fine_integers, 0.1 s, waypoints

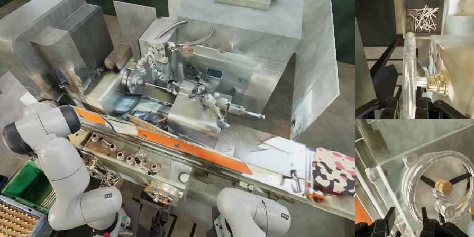R 69 54 -17, 95 -14 -29, -20 45 -87, 44. L 320 585 -16, -6 -26 -96, 94 -34 3, 23. Camera -146 -50 1169, 57 2 -82, 2 -100 -2
6856,5397,-1728,-9368,17240,-8709,4363,31953,58519,-1604,24108,16903,-2952,2331

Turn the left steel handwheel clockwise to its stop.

6831,5354,-1662,-9365,17255,-8712,4390,30805,55300,-404,24313,17072,-2560,1323
